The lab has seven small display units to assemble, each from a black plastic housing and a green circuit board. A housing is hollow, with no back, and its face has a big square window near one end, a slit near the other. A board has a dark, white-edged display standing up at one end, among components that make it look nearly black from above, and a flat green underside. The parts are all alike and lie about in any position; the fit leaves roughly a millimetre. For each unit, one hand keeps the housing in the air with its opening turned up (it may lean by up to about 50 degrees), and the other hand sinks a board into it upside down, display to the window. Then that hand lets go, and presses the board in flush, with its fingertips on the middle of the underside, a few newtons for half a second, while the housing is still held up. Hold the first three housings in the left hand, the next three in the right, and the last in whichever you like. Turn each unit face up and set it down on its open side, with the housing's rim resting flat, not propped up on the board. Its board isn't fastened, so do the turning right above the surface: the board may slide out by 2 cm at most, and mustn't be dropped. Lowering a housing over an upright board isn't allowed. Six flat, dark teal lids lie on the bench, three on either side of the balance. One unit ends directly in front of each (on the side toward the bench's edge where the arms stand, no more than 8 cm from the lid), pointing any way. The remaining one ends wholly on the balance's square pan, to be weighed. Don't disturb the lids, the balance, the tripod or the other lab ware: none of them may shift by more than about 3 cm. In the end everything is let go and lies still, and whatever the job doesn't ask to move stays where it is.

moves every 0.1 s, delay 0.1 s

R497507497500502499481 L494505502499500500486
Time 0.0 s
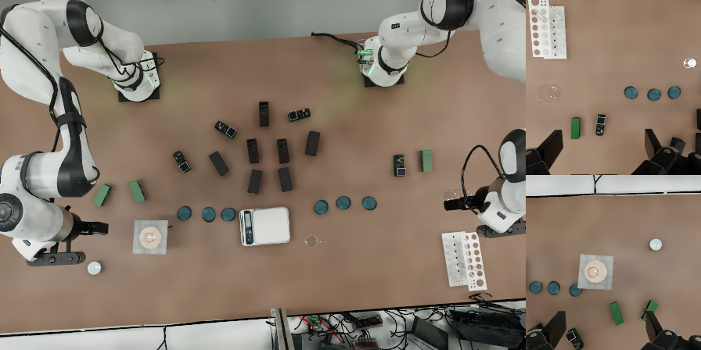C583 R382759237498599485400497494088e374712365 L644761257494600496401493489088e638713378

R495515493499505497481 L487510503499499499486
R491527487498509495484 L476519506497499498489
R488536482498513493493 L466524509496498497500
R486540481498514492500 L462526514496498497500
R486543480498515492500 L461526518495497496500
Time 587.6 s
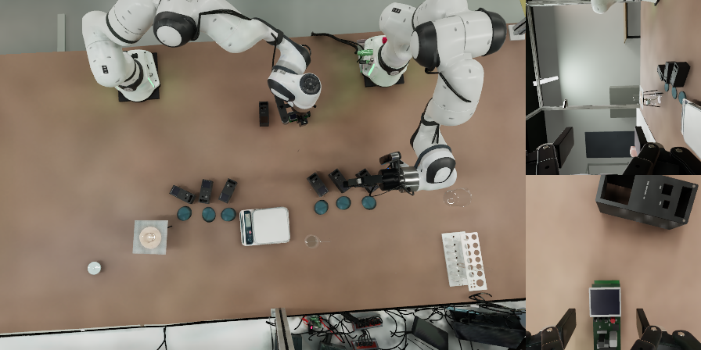C583 R539871353498600501471498596070e442750395 L573808276400500490500600500068e628721361

R498512498
R499509498
R499509498
R499509498
R499508499
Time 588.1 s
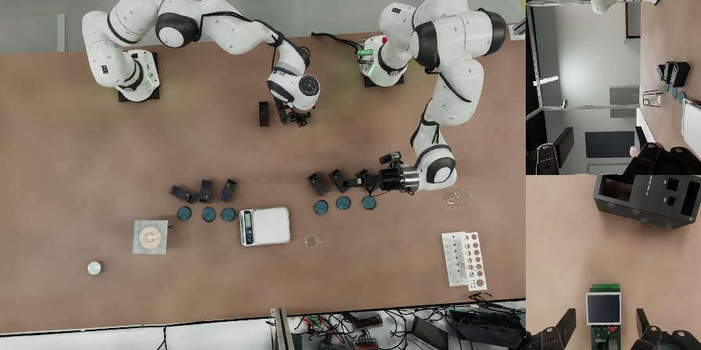C583 R539875353498600501471498596070e443752395 L573808276400500490500600500068e628721361

R499507498
R499505498
R499503498
R500502499
hold
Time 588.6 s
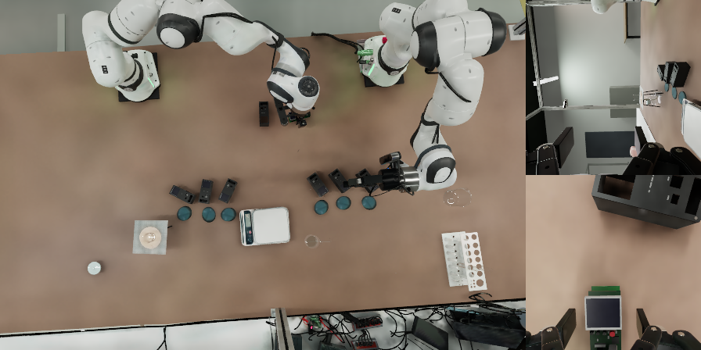C583 R539876353498600501471499596070e443752395 L573808276400500490500600500068e628721361

hold
R498501500
R498499500
R498498501
R499497501
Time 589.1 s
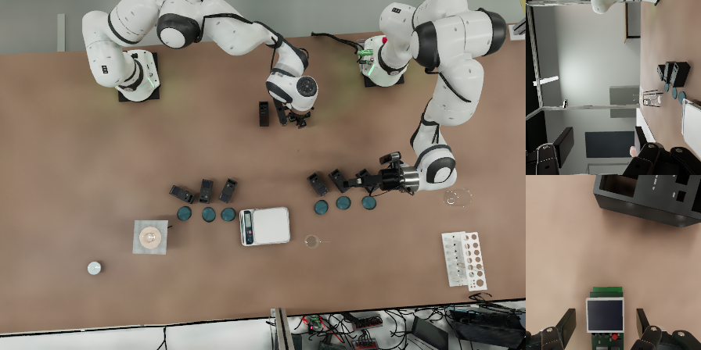C583 R539877353499600500471500596070e443752395 L573808276400500490500600500068e628721361

R499497502
R499497502
R499497502
R499497502
R498498501
R498499501
hold
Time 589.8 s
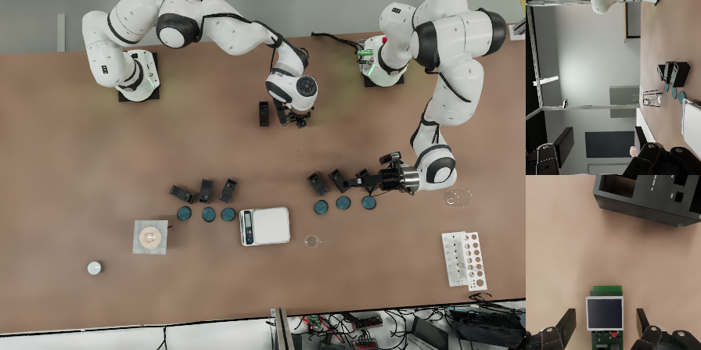C583 R539877353500600500471500596070e443752395 L573808276400500490500600500068e628721361

hold
hold
hold
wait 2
R500500499499501500460
R500500499499501500460
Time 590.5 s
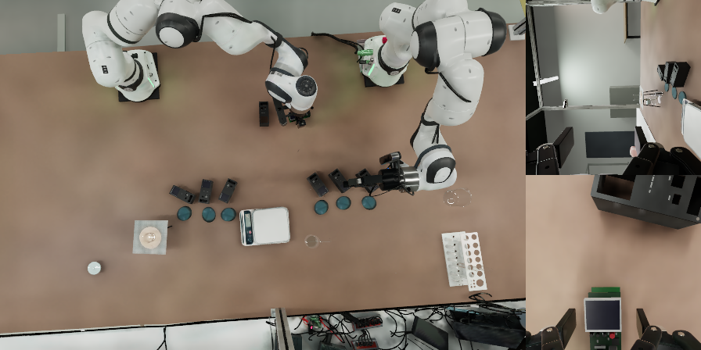C583 R539877353499600500471499596068e443752395 L573808276400500490500600500068e628721361

R500500499499501500460
R500500499499501500460
R501500499499501500460
R500500498499501500461
R500500499500501500465
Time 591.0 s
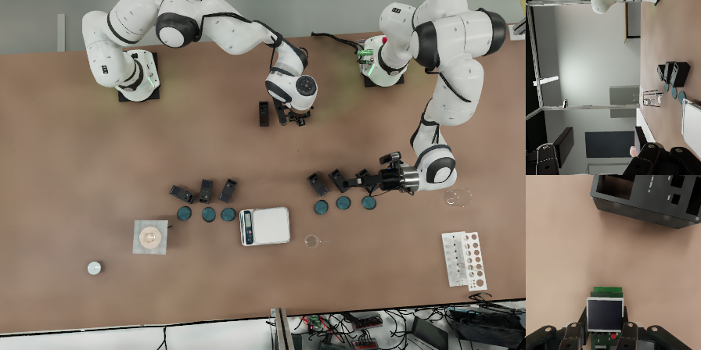C583 R539877353499600500471500596035e443752395 L573808276400500490500600500068e628721361

R501500499500501500465
R501500499500501500465
hold
hold
hold
